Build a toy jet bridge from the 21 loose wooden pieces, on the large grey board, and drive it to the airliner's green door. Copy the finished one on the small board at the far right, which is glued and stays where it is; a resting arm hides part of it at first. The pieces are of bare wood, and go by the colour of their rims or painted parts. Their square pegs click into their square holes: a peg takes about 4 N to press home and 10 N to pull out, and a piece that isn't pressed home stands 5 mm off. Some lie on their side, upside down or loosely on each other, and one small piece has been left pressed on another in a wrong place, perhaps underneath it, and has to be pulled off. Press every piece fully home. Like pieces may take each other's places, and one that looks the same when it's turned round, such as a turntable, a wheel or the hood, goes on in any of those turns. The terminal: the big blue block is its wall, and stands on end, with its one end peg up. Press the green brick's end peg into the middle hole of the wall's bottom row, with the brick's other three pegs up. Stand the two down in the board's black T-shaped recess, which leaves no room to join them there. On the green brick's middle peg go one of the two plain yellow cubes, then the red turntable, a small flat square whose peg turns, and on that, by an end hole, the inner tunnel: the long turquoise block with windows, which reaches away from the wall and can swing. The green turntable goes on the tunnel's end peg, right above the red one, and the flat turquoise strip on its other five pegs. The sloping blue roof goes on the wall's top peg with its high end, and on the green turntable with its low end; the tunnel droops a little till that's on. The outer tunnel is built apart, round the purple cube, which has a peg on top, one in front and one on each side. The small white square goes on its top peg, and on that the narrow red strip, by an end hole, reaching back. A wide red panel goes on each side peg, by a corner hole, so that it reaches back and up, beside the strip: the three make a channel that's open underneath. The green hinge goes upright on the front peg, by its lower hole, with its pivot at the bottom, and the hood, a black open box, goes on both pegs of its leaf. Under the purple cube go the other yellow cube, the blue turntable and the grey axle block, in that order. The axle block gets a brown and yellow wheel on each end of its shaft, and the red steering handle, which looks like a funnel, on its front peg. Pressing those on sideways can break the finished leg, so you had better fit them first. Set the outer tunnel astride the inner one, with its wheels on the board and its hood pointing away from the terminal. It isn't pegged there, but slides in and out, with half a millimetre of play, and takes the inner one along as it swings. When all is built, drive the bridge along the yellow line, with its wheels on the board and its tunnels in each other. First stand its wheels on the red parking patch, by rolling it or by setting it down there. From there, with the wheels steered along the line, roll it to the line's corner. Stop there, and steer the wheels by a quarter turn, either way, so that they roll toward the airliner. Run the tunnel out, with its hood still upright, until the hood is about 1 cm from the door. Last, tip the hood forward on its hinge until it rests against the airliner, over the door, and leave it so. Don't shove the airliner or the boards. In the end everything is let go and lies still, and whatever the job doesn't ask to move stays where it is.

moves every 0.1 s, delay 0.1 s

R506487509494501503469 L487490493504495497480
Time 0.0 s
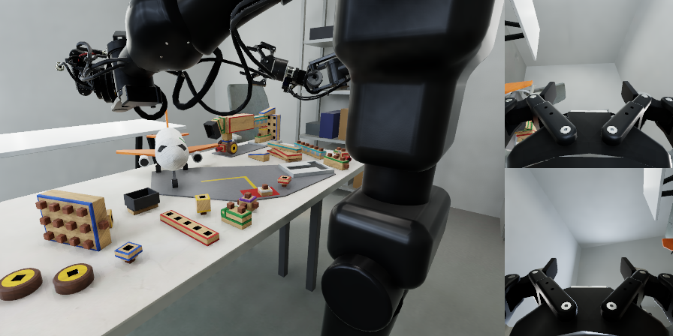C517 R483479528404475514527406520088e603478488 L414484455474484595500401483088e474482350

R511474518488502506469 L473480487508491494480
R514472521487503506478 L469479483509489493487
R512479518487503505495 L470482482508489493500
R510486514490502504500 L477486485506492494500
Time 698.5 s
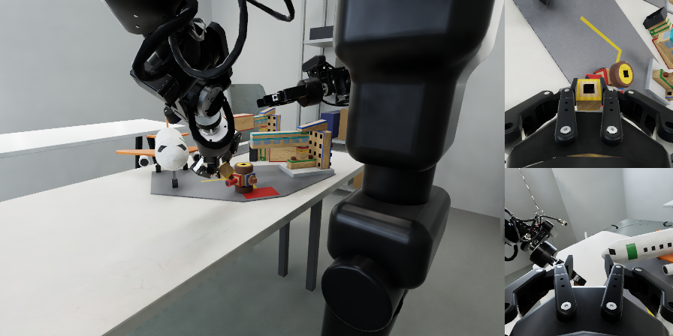C517 R498513441407516467527470408048e607468492 L481549423507573568558442557032e473472321

R491521500490511496500 L510485516503496483490
R493513498494506498500 L510484516504496483490
R497504498 L509484516504495483490
L508483517504495483490
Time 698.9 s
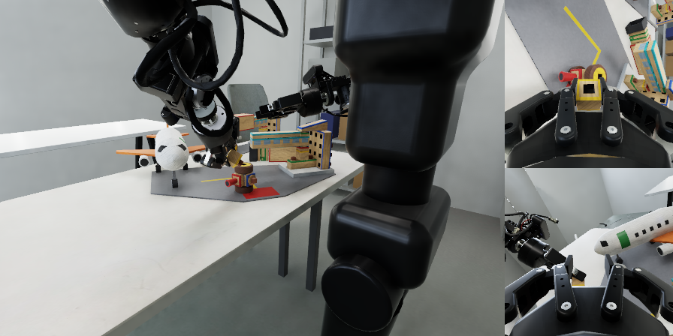C517 R496518442405517475517462409048e608476489 L485542430522566572534426558032e473473323

Re507507497 L508482517505495482490
Re508508496 L507480517506495483490
L506481516506495483490
L506481516506495483490
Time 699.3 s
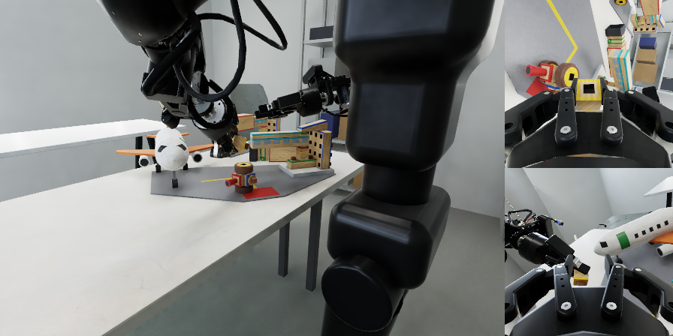C517 R496518442405517475517462409048e609477489 L488535436531555578513417554032e473475325

L505480516506494483490
L505481515507495485490
L503484512506496487490
Re507506497 L502488510504496490490
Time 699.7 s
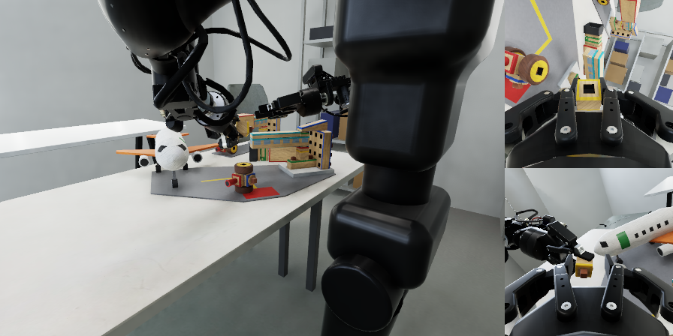C517 R496518442405517475517462409048e610478488 L489528441535541584490412547032e474478326

Re507506497 L501493506503498495490
L501494504503498495490
L500493504502498494490
L500493505502498495490
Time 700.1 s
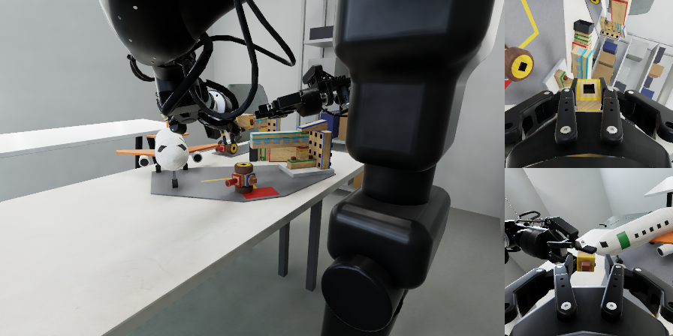C517 R496518442405517475517462409048e611479488 L489524444536534587481412543032e474480327

L500493505503498496490
L500493505503498495490
L500494504502498495490
L500495503502498496490
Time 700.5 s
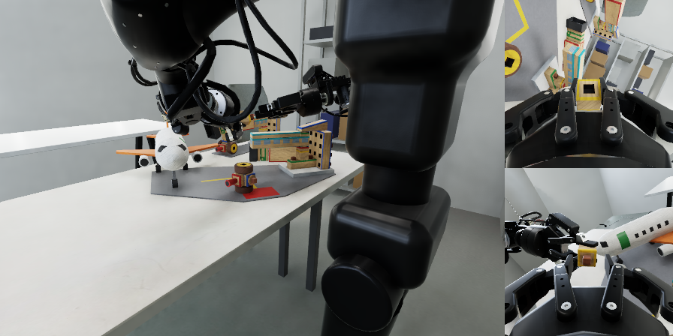C517 R496518442405517475517462409048e611479488 L489522445536530589475412540032e475481327

Re504503498 L500497502
Re504503498
hold
hold
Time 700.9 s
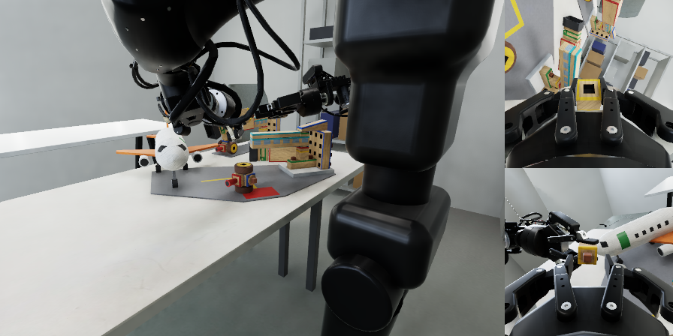C517 R496518442405517475517462409048e611480487 L490522446535528589473412539032e475481327

hold
R493502497
R486503495
R486502496
R488501497
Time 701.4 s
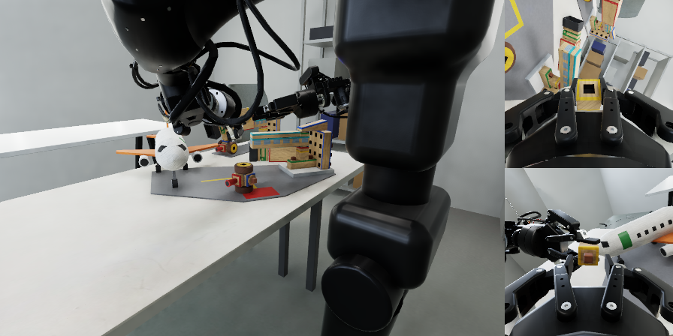C517 R492519440405517475517462409048e608482486 L489521446535528589473412538032e475481327

R490501498
R491501498
R492501499
R495500500
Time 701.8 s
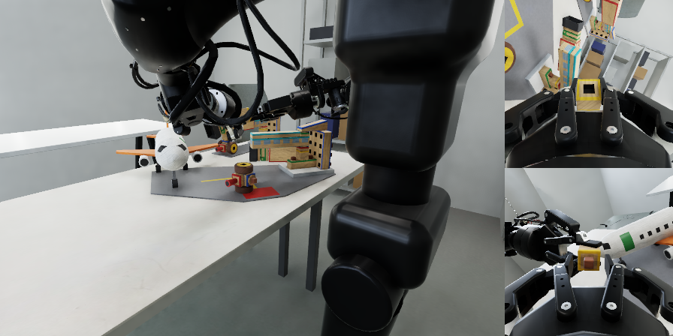C517 R489520439405517475517462409048e605483486 L489521446535528589473412538032e475481327

R495500500
R493501500
R493501499
R496500500500500500460
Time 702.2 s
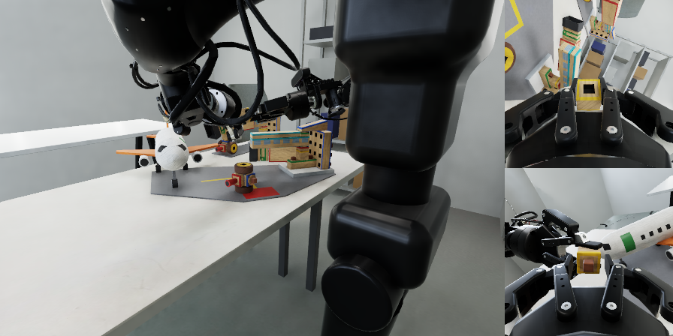C517 R487520439405517475517462409042e604484485 L489521446535528589473412538032e475481327

R498500500500500499460
R499500501500500500464
R499499501500501500468
R500499501500501500468
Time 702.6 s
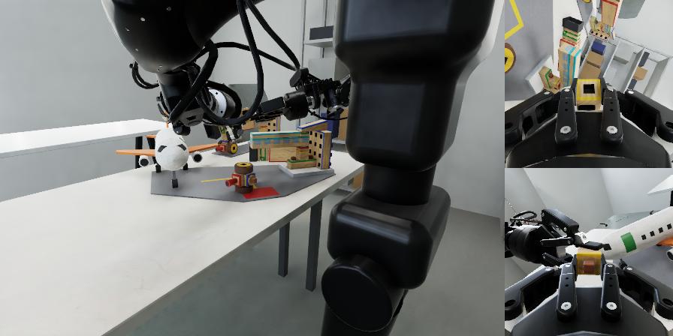C517 R486520439405517475517462409032e603484485 L489521446535528589473412538032e475481327

R500500501500500500468
hold
hold
hold
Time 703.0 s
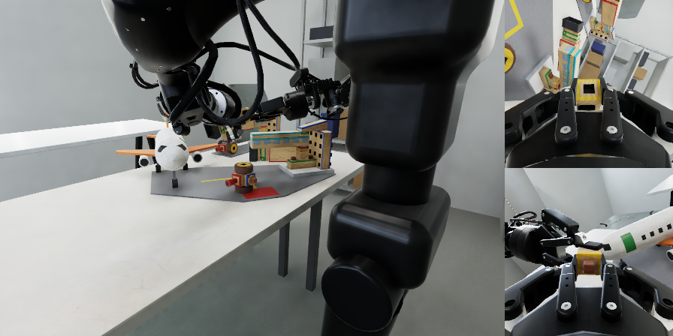C517 R486520439405517475517462409032e603484485 L489521446535528589473412538032e475481327

hold
L500500500500500500520
L500499500500500500520
L495496486500501500518
L489493473500500501505
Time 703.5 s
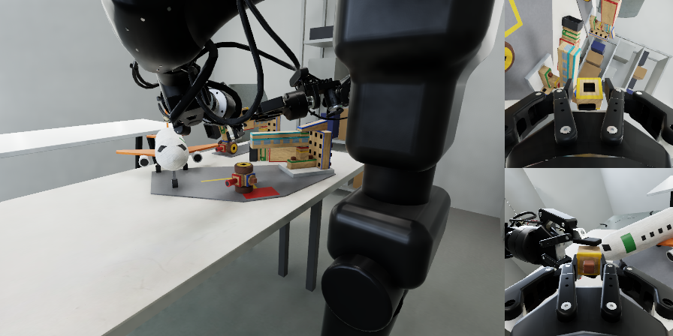C517 R486520439405517475517462409032e603484485 L489520443537527589473412538050e475479325

L485494472
L494497482499505507506
L501498489499510513506
R511496509 L501499497500510515505
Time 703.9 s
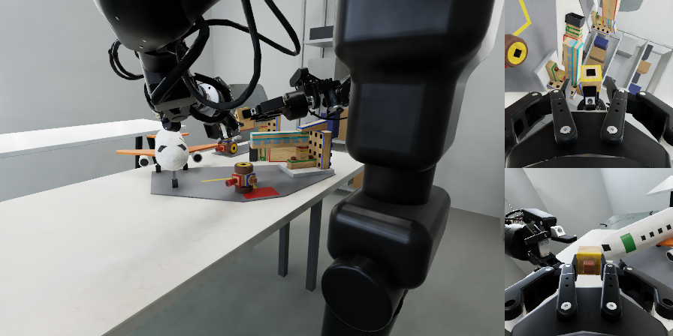C517 R486520439405517475517462409032e605483486 L489519436540531586484410540055e474476321

R521492519 L503501501500510514500
R520493520 L502502503500507510500
R520492520 L502502503501507508500
R524489521499501500490 L503504502501508509500
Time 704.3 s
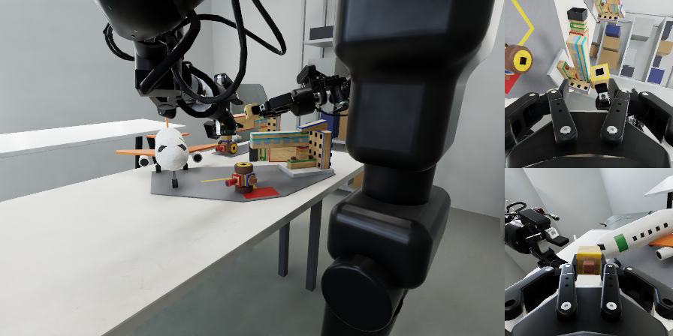C517 R494517445405517474518461409032e612478488 L491519437545537581503409540056e473474324

R527489524 L503503504501507510500
R527488523 L504504503501508510500
R527487523 L504505502501508510500
R527487522 L502505503501508509500
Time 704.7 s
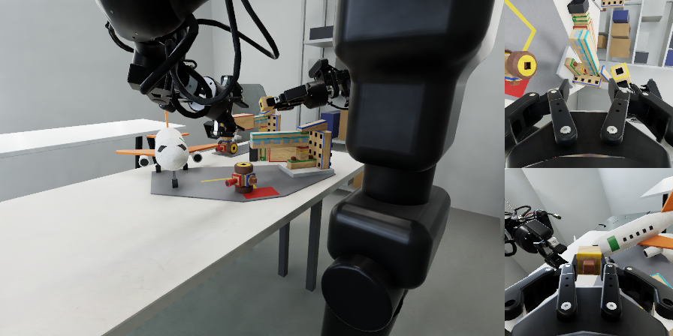C517 R505512454405517475517461410032e622469489 L493521437549543576521410538056e472474327

R527488520 L503506502501510511500
R526488519501500500490 L503508503501511514500
R515492512 L504508502502512514500
R505498505 L504508502502513514500e494491516
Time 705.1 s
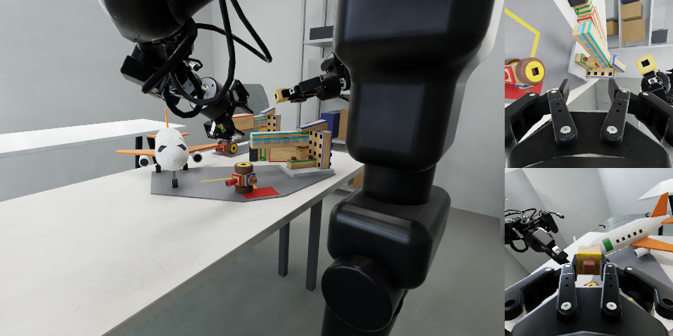C517 R515508461405517475517462409032e630461489 L496524437552551568543415531056e471474332

R500499499 L502510502502513514500e493489517
L500509502502513515500
L500509501502513514500
Re504504498 L501508501502513513500
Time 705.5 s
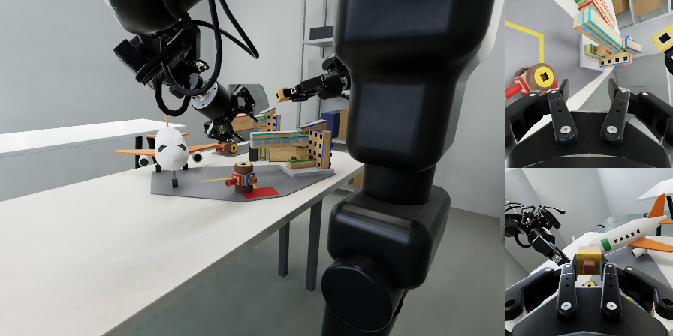C517 R515508461405517475517462409032e631460488 L498529437553561558566427516056e469470339

Re504504498 L500509500502513513500
L499509500502513514500e495484517
L498509500501513514500e495482518
L496508500501513515500
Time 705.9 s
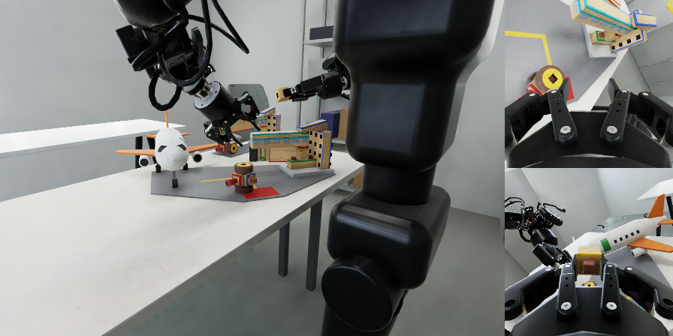C517 R515508461405517475517462409032e632461488 L499533436552570550579439503056e468468344

L496508501502513514500
L496509500501514513500
L495510500501514514500
L495509500501514514500
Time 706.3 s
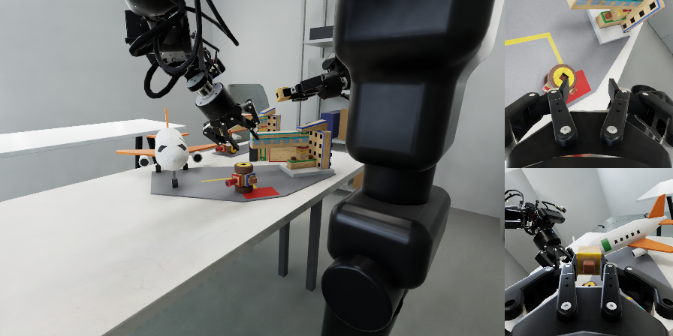C517 R515508461405517475517461409032e632461488 L498539434545580540589458483056e467463351

L495509499501514513500e500485517
L493510500501513514500e501485517
L491511499500514515500
L492510499499514514500
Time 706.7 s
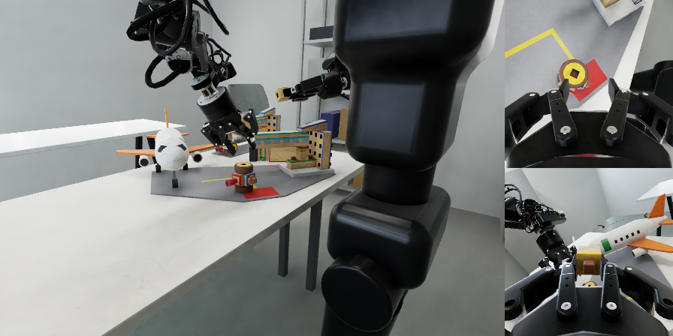C517 R515508461405517475517461409032e632461488 L496543433537587533591474467056e468459356

L492510499499514513500
L491510500499514514500
L490511500499513514500
L491510501499512513500
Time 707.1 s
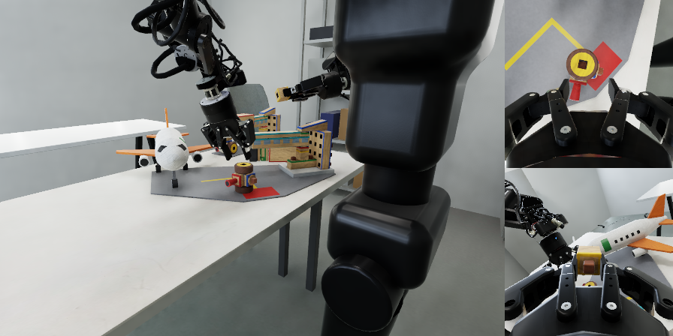C517 R515508461405517475517461409032e632461488 L493549431524594525586491450056e469456362

L494507500499508508500e504491513
L496506501500505505500e504492511
L495506501500504504500
L497506502500503503500
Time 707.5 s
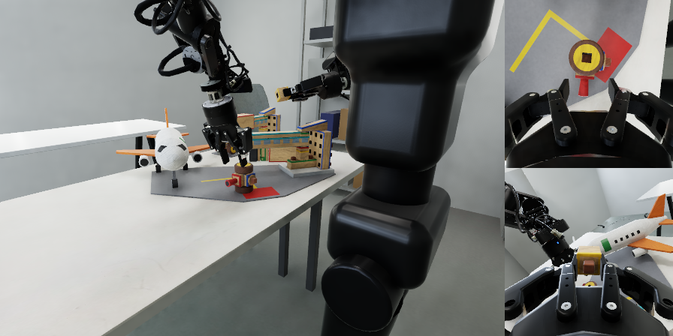C517 R515508461405517475517461409032e632461488 L491552430518596522582498443056e471454366

Re504503498 L497507502500503503500
Re504504498 L496507501500503503500
L497507500500503503500
L498505500500502503500
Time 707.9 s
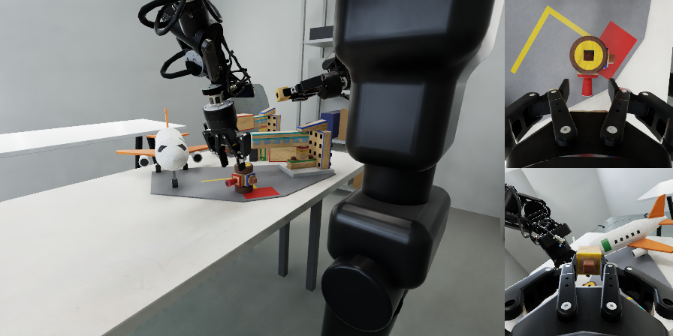C517 R515508461405517475517461409032e633462487 L490555431515597521579501439056e472454368

L499503500e502496505
Le502495504
L499499502
L500499502
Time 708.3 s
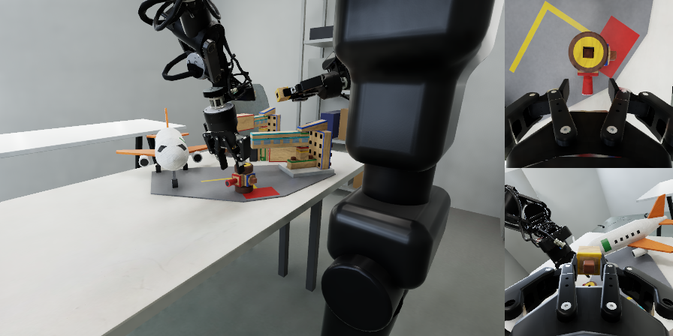C517 R515508461405517475517461409032e633462487 L490556430514597520579502439056e472454370

hold
hold
hold
L500508502
L500516502
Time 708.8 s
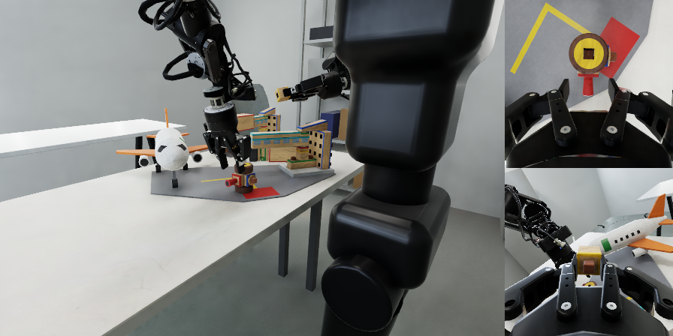C517 R515508461405517475517461409032e633462487 L489557431513597521579503439056e472455370

L502517501
L502514500
L502512501
L502511500
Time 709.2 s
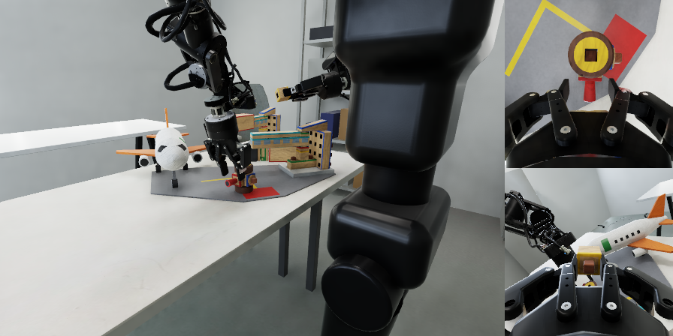C517 R515508461405517475517461409032e633462487 L490562432513597521579502439056e474458372

L502509500
L501506500
L500506500
L501507500e503501506
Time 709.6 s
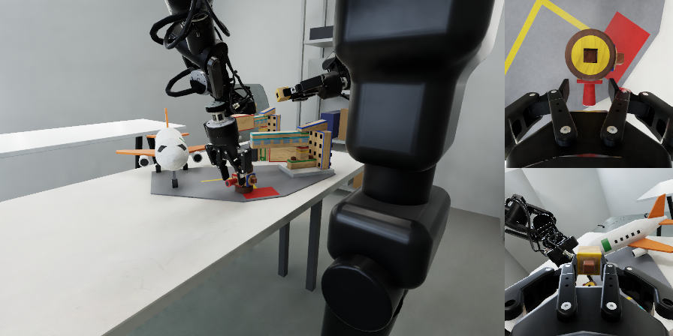C517 R515508461405517475517461409032e633462487 L490565432513597521579503439056e474460373

L502509499e504502506
L500505501
L500502501500500499460
L501501499500500499460
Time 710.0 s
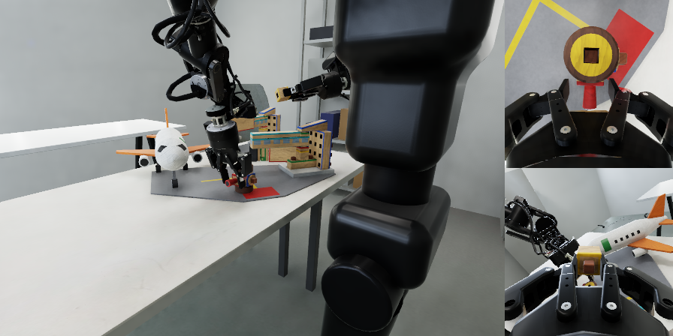C517 R515508461405517475517461409032e633462487 L490567432514597521579502439038e475461374

L501501499500500500460
L501501499500500500469
L501501499500500500469
L501501499500500500469
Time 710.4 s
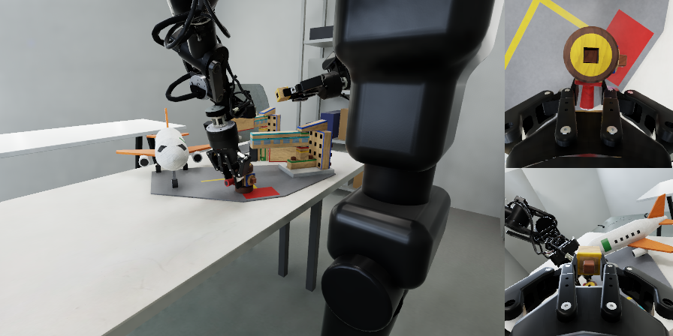C517 R515508461405517475517461409032e633462487 L490567432514597521579502439031e475461374

hold
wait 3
R493502493504494498490 L502486499500499498490
R487504485508489496490 L503471500501498497490
R487499489506492498490 L499473503
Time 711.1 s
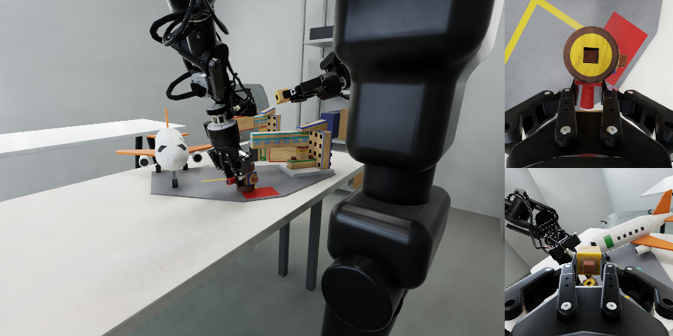C517 R512509456408522468524466409032e630463488 L492561432516596522580501439031e474459371

R487500489508492498490 L503484504505495494490
R485504486511489496490 L510489504508492489490
R483502485513488497490 L510490503509490487490
R484502485514489497490 L509491503509489487490
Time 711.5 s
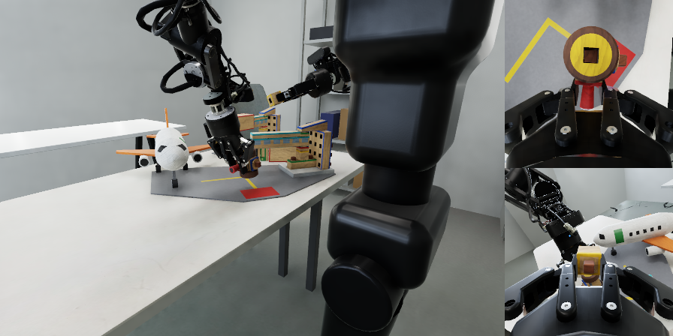C517 R507512450415533459536479409032e622463491 L496555434527590534585495448031e470457365

R485503486515490497490 L507490504508488487490
R485502488515490497490 L506490504508487488490
R486502490516491497490 L503489504508486489490
R486502491517492498490 L503489503508486489490
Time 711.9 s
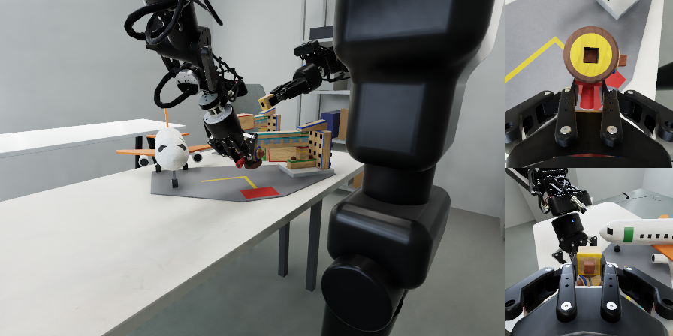C517 R502514445423548457547497412032e613462493 L498550437533580550592485463031e468460355

R487502491517492498490 L500488503508486490490
R487502491516493498490 L499487502507485491490
R487501493517494499490 L496487502506484491490
R488501493518494500490 L496487501506484491490
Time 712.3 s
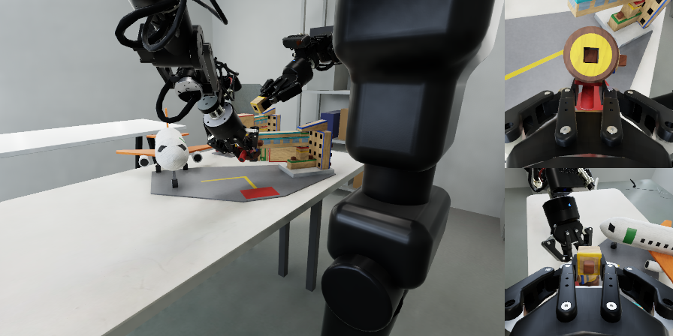C517 R497516443428559462555513417032e604460493 L497544439532571563595476479031e467463347

R488499494518494500490 L494487500506483492490
R488499495517495500490 L493487499505483493490
R487501496515496501490 L491486498504483494490e501499481
R488504495512497501490 L491486498504483494490
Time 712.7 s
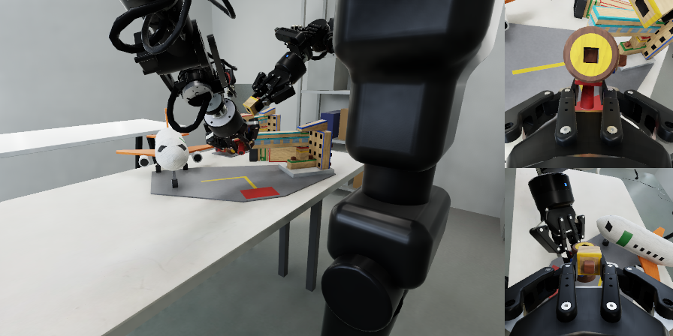C517 R493517442431567473560532427032e595457493 L493538440521563575594467501031e467464339

R493504497506498500490 L494492498503490496490
R497501499 L495494497502492497490
L493493498501490497490
L494492498501491497490
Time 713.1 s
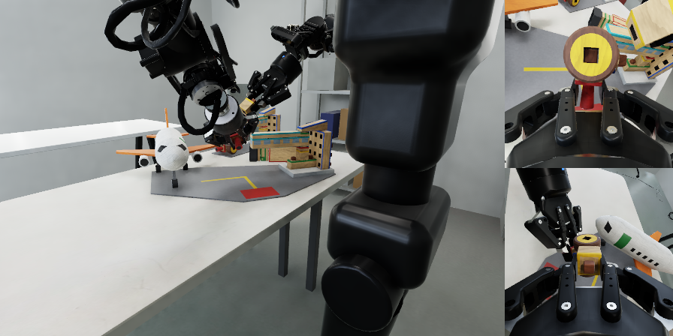C517 R491517441431568475561536430032e591457492 L490535439512560579591462515031e467464334

L495494498501493498490
L496494499501493499490
L498493499501493499490
L499491499501493498490
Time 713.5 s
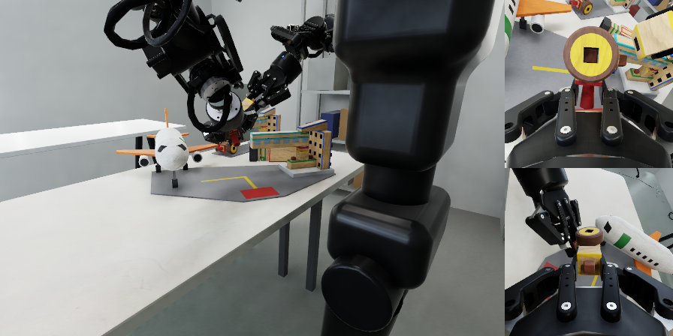C517 R491518441431568475561536430032e591456492 L488532439505559581588460524031e468464332

L499493499501495499490
L500496499
L500499500
hold
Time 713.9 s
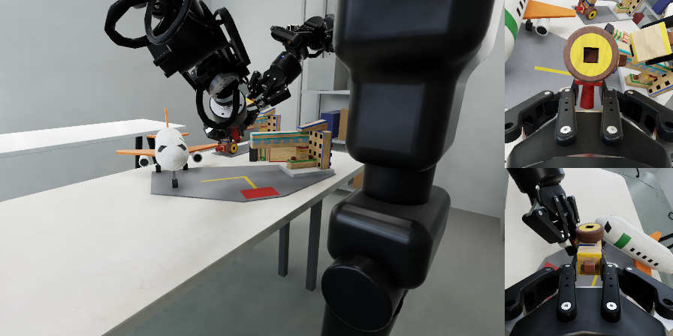C517 R491518441431568475561536430032e591457492 L489531439503558581587459526031e468464331

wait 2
R500502499 L500498500
R499503499 L501497501
R499503499 L502497501
R499502500 L503497502
R500503500 L502496502
